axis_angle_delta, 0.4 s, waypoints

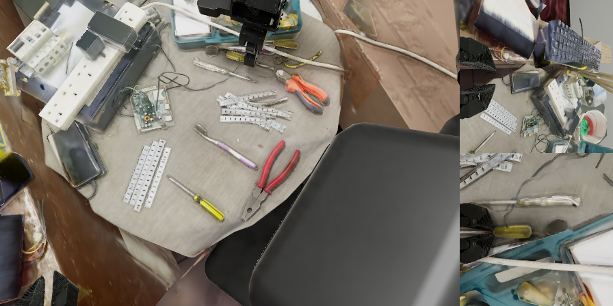R 365 -335 15, 0 -1 -100, 30 -95 1, 4. L 347 279 242, 67 -38 -64, -50 -87 0, 22. Camera 172 29 779, 12 -16 -98, -81 -59 0

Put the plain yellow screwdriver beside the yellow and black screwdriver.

right position: 0.0 0.1 2.2; rotation: 0.69 -0.65 0.31 0.1; gripper: 0.0
left position: 0.0 0.0 0.0; gripper: 2.2
